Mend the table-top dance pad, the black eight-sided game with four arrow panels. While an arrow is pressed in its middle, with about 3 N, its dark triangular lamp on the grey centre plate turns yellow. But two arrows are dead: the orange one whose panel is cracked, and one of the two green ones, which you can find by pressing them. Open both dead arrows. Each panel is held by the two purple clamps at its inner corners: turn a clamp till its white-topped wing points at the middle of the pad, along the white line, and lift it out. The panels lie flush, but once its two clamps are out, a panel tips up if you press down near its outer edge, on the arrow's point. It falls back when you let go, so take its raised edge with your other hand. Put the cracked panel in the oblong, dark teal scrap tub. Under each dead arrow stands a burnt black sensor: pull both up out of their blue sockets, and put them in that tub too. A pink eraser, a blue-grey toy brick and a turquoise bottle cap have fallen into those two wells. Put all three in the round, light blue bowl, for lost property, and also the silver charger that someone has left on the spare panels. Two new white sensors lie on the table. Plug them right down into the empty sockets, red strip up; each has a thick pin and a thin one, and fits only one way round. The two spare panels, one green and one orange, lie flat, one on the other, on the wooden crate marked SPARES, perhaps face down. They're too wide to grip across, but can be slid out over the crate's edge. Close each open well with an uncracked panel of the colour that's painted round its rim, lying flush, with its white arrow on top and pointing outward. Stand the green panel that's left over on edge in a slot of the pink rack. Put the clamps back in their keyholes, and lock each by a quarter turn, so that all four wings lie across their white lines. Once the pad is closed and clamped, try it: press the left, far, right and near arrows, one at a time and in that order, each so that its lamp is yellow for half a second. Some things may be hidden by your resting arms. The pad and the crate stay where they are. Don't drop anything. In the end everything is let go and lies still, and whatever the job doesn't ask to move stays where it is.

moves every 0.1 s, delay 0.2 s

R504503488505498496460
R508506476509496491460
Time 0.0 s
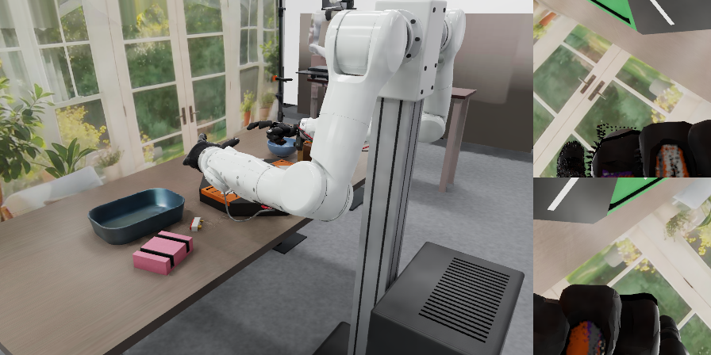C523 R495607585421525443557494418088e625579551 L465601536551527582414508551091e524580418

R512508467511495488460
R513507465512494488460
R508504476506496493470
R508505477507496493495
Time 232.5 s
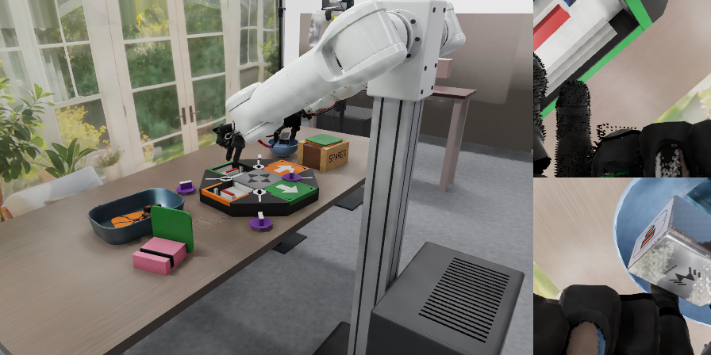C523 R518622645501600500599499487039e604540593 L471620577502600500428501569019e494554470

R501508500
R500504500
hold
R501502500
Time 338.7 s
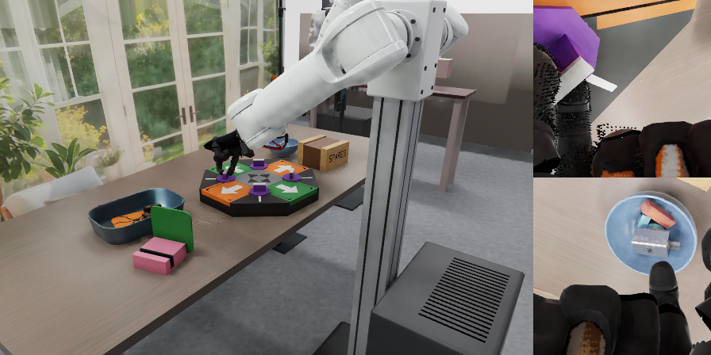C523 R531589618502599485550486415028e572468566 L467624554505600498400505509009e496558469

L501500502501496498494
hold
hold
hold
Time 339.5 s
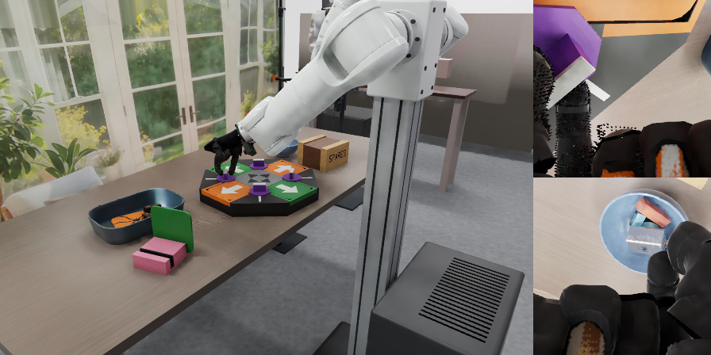C523 R529591616502599484553486417002e571469566 L467624554506600499400506495020e504563472

R471516480498488501500 Le514513498
R483511488498493500500 L504503499
R483510488499493500500e496509504 L502493499
R477512484499491501500 L500483500
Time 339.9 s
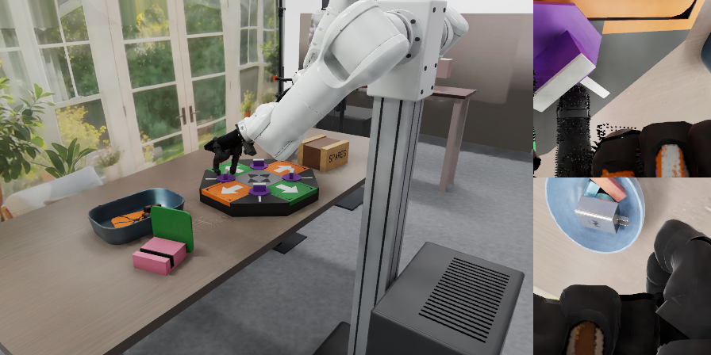C523 R519596609503598482566484426000e566474567 L467624554506600500400506495027e506566472

R472515479497490502500 L499479500e506506497
R482511487498493501500 L499486500e513511498
R482511486498492501500 L508491489501502498500
R477512482498490502500 L508485478500505500500
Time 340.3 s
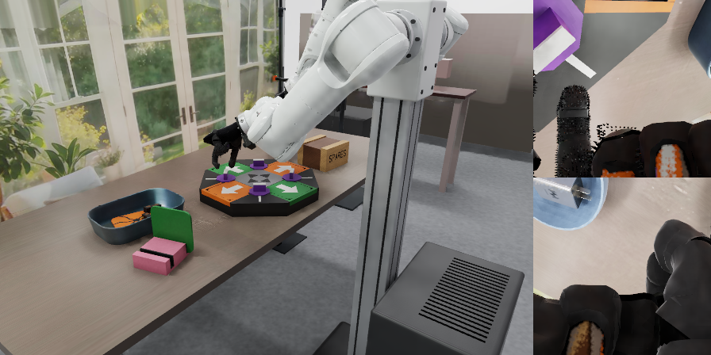C523 R510600603504598480574483435000e564479568 L466617554504600500400504495027e507567470

R473514478498489502500 L507481474500506502500
R482510485499493501500 L506487484500504501500e511516480
R482510484499493502500e495512503 L507503483501505501500e522522477
R477512480498490503500e495516504 L511517475501506500500
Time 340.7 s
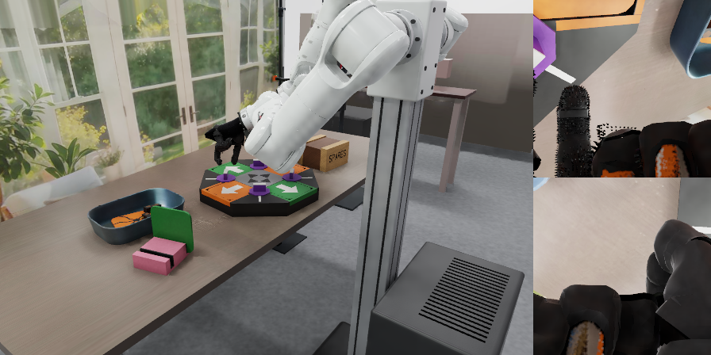C523 R502605596505597478582484446000e560484567 L469611547503600499400503502027e506571461

R474513477497490503500 L510521468500506501500
R483509485499494502500 L507512480500504501500e514512475
R482509483499493503500 L506512486500503500500e517511483
R477510480499490504500 L505514488501503500500
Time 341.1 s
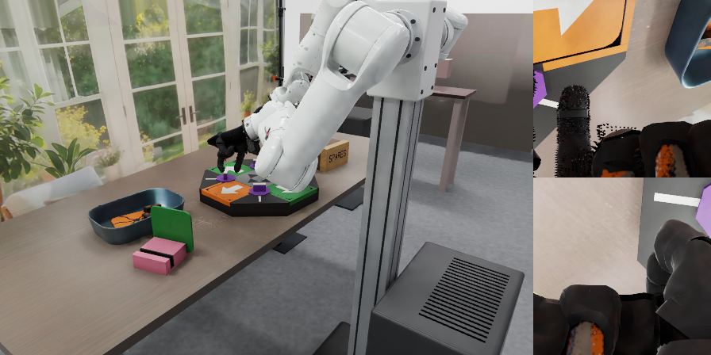C523 R494609589504597476589486456000e557489568 L472616538500600500400500510027e512577449

R473512476498489504500 L504516484499503500500
R483509483499493502500 L503510489
R483510485499494503500e496516502 L502504496e509504496
R480511484500492504500e496520502 Le510504500
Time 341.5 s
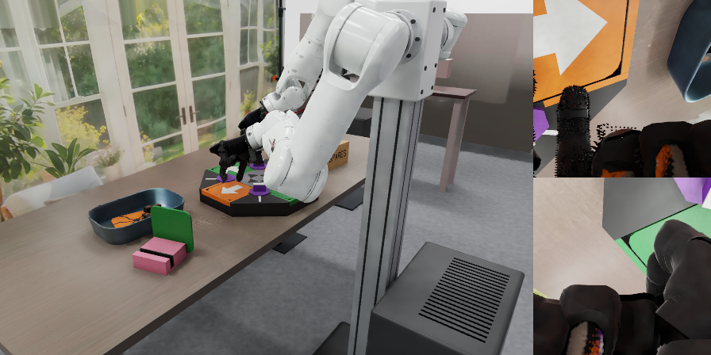C523 R485612581502597475594490468000e554495567 L474621533500600500401500514027e516580443

R480512485499493504500
R484510488499495503500
R489508490500496503500
R491507492500496502500
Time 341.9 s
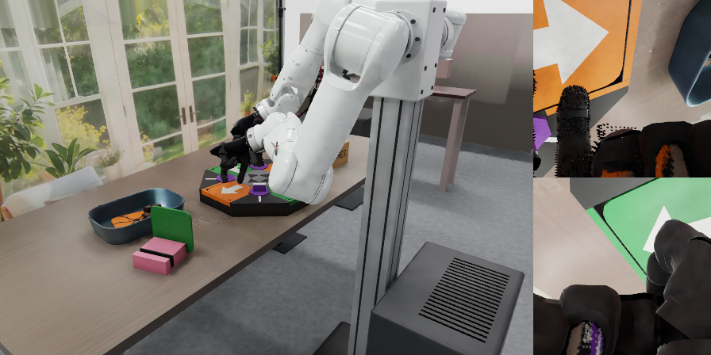C523 R478616576500597475597494477000e553502567 L474622532500600500401500514027e519581442

R492507494500497502500
R492506495500498502500
R494506495500498501500 Le507503500
R494505494500497501500 Le507503500
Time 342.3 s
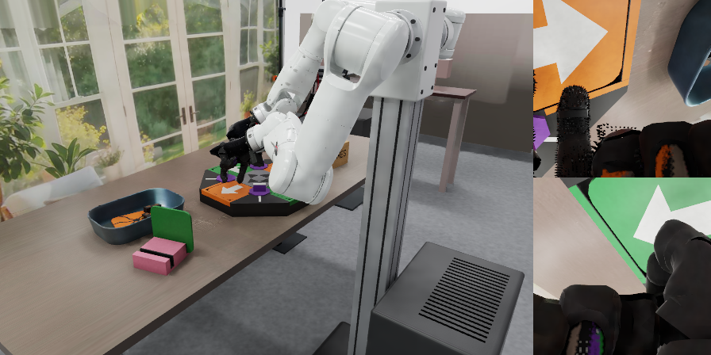C523 R474618574498597474598498482000e551506566 L474621532500600500401500514027e519581442

R494505494500497502500
R494505495
R496504497
R498502498
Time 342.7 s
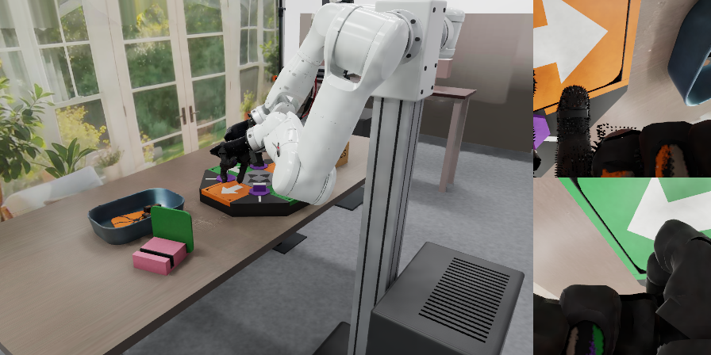C523 R472620572496597474599500485000e551509565 L474621532500600500401500514027e520582443

R499501498
R499501498
R499501498
hold
L500500500500500500472
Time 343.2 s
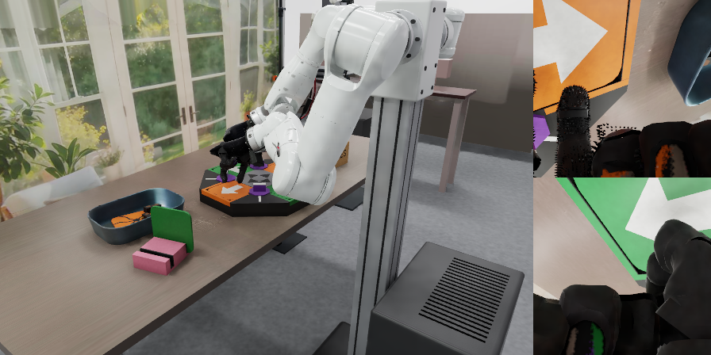C523 R471620572496597474599500485000e551510565 L474621532500600500401500514027e520582443

L500500500500500500472
hold
hold
hold
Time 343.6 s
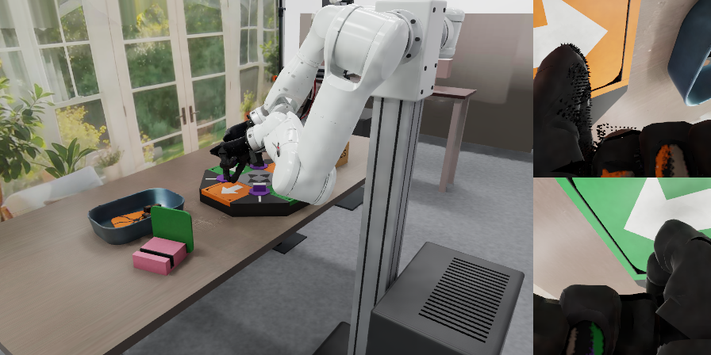C523 R471620572496597474599500485000e550510565 L474621532500600500401500514000e520582443

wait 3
L500506500
L500511500
L500513499
L501507499
L501506500
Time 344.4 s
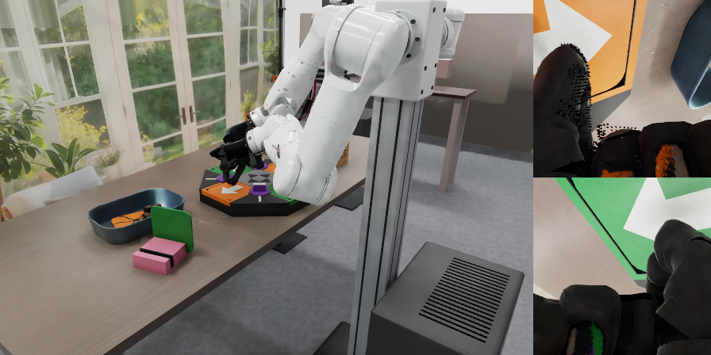C523 R471620571496597474599500485000e550511565 L474624532500600500401500514000e521582442

L501507500
L501509500
L501509500
L502508500
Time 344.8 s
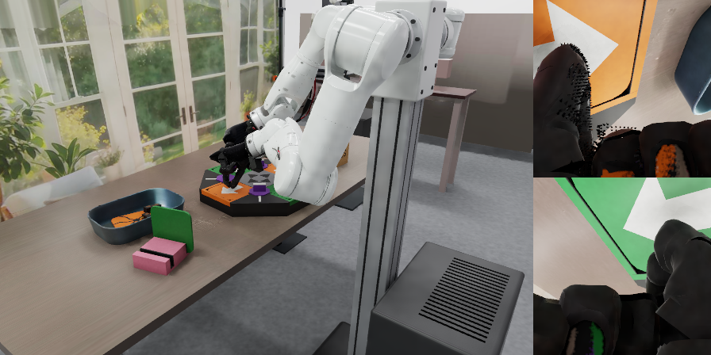C523 R471620571496597474599500485000e550511565 L473626532500600500401500514000e521582443

L502506500e507502500
L502504499e507502500
L502504498
L502504498
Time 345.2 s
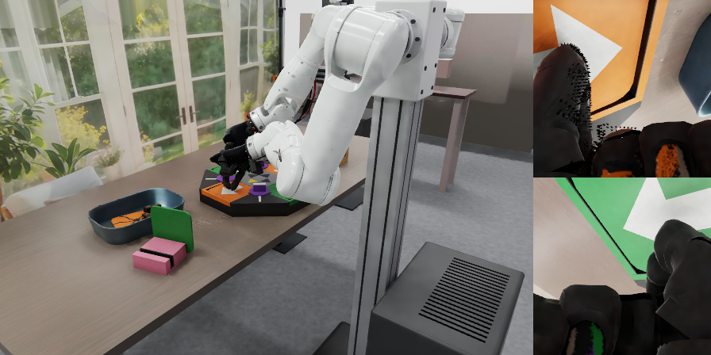C523 R471620571496597474599500485000e550511565 L473628533499600501401499514000e523583443

L502504498
L502504498
L502504498
L502504498
L502504498
L502504498
L502504498
L502504498
L502504498
L502496498
L502489498
L500483499
L498480501
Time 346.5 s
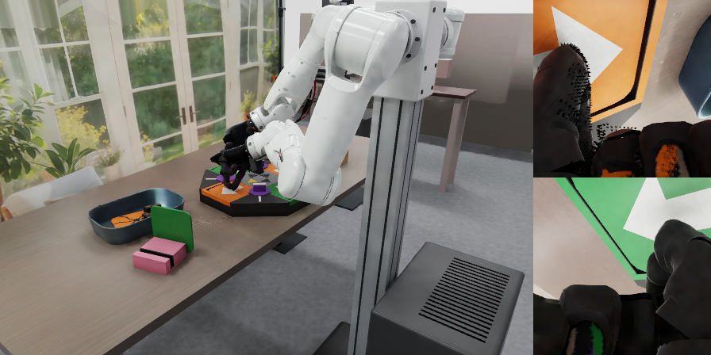C523 R471620571496597474599500485000e550511565 L474627532500600500401501514000e523583443

L497486501
R500506500 L498494501
R500510500 L498498499
R501512499 L498498500
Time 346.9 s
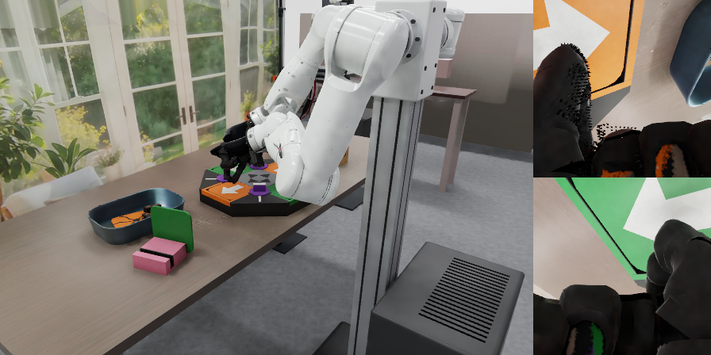C523 R471621572496597474599500485000e550511565 L474622533501600500401501515000e522583443

R501510500 L498498500
R501508500 L499499500
R501508501 L499499500
R501508501
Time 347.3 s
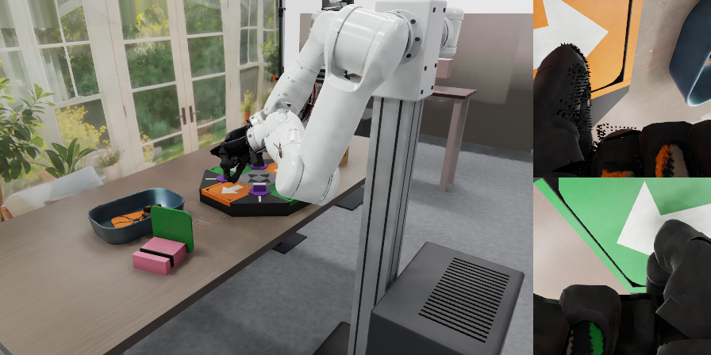C523 R471625571496597474599500485000e550515565 L474622533501600500401501515000e522583443

R501508500
R500505500
R500502500 Le505502500
Le505502500
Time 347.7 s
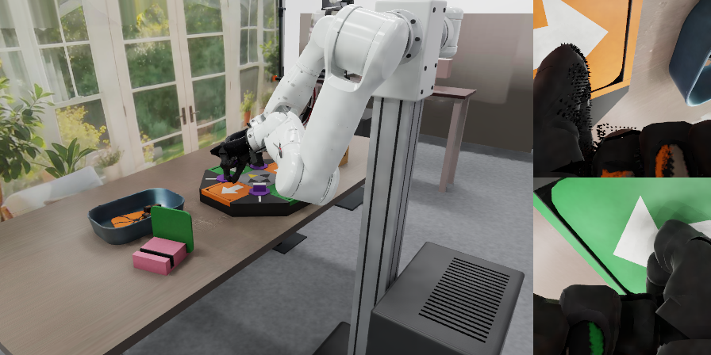C523 R471627571496597474599500485000e550517564 L474621532500600500401500514000e522583443

R502501500
R502501500
R501501500
R501501500
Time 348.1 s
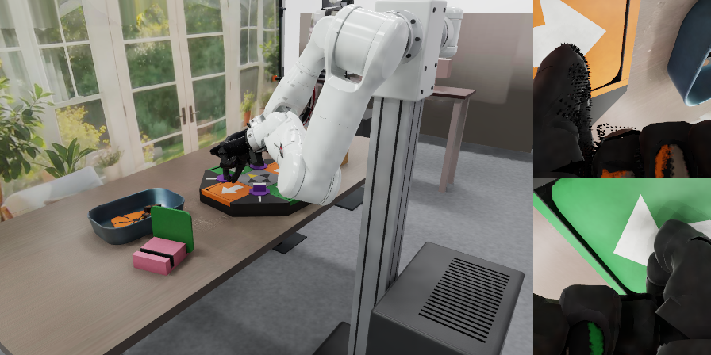C523 R471627571496597474599500485000e550517564 L474621532500600500401500514000e523583443

R501501500
R502501500
R502501500
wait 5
R503488501 L511492500500504500500
R505475502 L522484500500509500500
R513473509503502499500 L531486500501512500500
R521477515505504498500 L535492500501512500500
R528482515505505496500 L538495499500512500500
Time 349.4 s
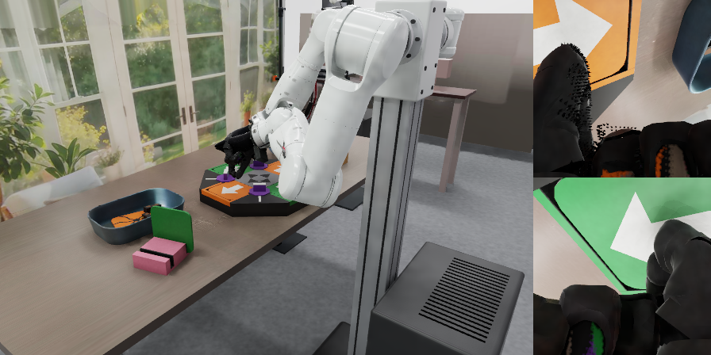C523 R474623571498597475599498485000e551511565 L479617533500600500403500522000e524583440

R516486511504504498500 L524497499499508500500
R518490509504504498500e509483507 L524499500500508500500
R527492509505505497500e511481508 L531500500500510500500
R532491509504506497500 L538502500499511500500e511502489
